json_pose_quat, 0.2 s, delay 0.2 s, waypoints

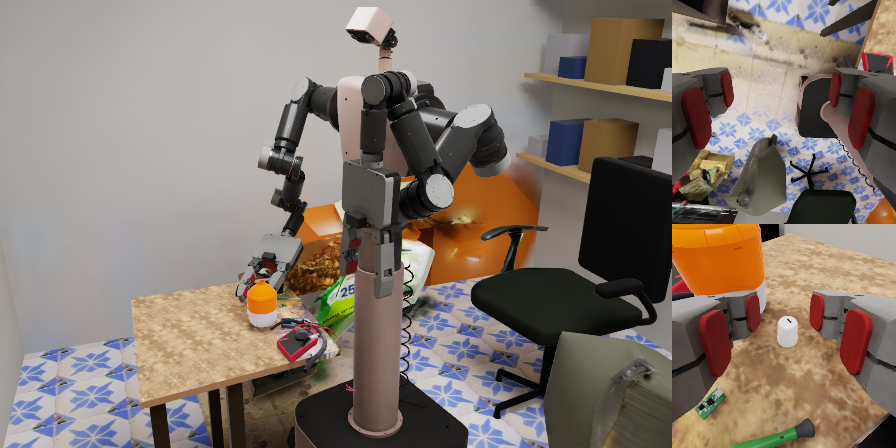R 366 -174 50, 73 52 -44, 57 -82 -3, 58. L 345 417 345, 2 -2 -100, 2 -100 2, 106. Base. Camera 1022 1389 912, -50 -80 -34, -85 53 0
{"right": {"position": [0.366, -0.174, 0.050], "rotation": [0.169, -0.811, -0.245, -0.503], "gripper": 0.058}, "left": {"position": [0.345, 0.417, 0.345], "rotation": [0.011, 1.000, 0.008, 0.010], "gripper": 0.106}, "base": [0.000, 0.000, 0.000]}

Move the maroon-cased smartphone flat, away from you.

{"right": {"position": [0.357, -0.185, 0.071], "rotation": [0.165, -0.812, -0.246, -0.503], "gripper": 0.098}, "base": [0.000, 0.000, 0.001]}
